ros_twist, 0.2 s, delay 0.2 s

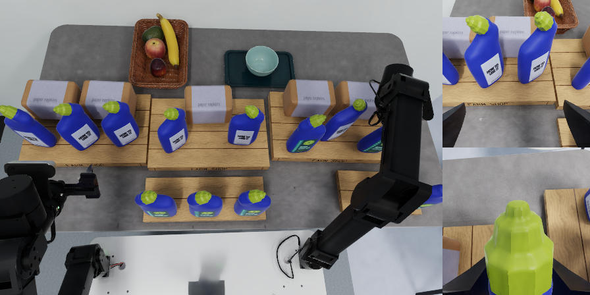R 332 -540 201, -3 -59 -80, -99 10 -3, 38. L 197 300 293, 78 -1 -62, -1 -100 -1, 87. Camera -7 8 932, 37 -7 -93, -4 -100 6

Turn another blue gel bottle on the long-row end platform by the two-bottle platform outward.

right_twist: {linear: {x: 0.000, y: 0.000, z: 0.000}, angular: {x: 0.00, y: -0.01, z: 0.01}}
right_gripper: {position: 0.000}
left_twist: {linear: {x: 0.000, y: 0.000, z: 0.000}, angular: {x: 0.00, y: 0.00, z: 0.00}}
left_gripper: {position: 0.088}
